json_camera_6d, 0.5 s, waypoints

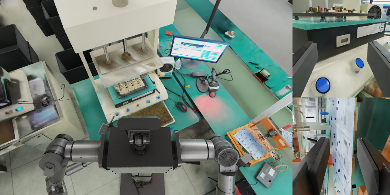R 753 423 1257, 84 -28 47, -20 64 74, 23. L -241 168 1373, 35 -85 39, 94 31 -16, 40. Camera 1401, 1 -48 -88
{"right": {"position": [0.753, 0.423, 1.257], "rotation": [0.507, 0.715, -0.481, -0.203, 0.641, 0.740], "gripper": 0.023}, "left": {"position": [-0.241, 0.168, 1.373], "rotation": [-0.012, -0.422, -0.907, 0.936, 0.314, -0.159], "gripper": 0.040}}

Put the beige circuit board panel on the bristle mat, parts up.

{"right": {"position": [0.772, 0.416, 1.270], "rotation": [0.507, 0.715, -0.481, -0.203, 0.641, 0.740], "gripper": 0.023}, "left": {"position": [-0.241, 0.168, 1.374], "rotation": [-0.011, -0.427, -0.904, 0.937, 0.310, -0.158], "gripper": 0.040}}
